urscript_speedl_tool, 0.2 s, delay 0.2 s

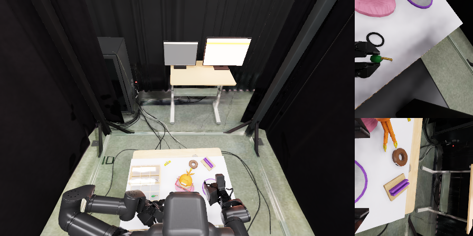R 262 1059 414, -11 57 82, 99 -3 15, 105. L -39 1112 215, 58 82 -4, -50 32 -81, 13. Camera 1211, 2 73 68, 100 -2 0

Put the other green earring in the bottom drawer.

speedl(in_tool([0.000, 0.000, 0.000, 0.00, 0.00, 0.00]), a=5) # right
rq_move(0) # right
speedl(in_tool([-0.527, -0.005, -0.158, -0.15, -1.07, -1.06]), a=5) # left
rq_move(242) # left
